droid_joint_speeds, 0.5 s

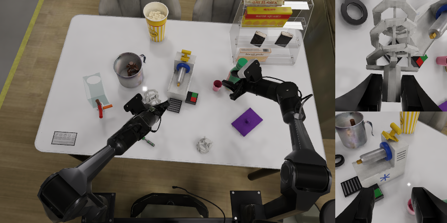R joints -5 102 -83 61 47 -81, 461 -176 241, 55 65 -53, 76 -65 0, 38. L joints -38 92 -65 22 35 -92, 343 90 173, 59 -20 -78, 44 -73 52, 17. Camera 13 40 978, 38 1 -92, 6 -100 1

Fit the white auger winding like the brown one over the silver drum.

[0.00, 0.00, 0.00, 0.00, 0.00, 0.00, 0.57, -0.18, 0.28, -0.11, 0.62, -0.08, 0.38, 0.97]
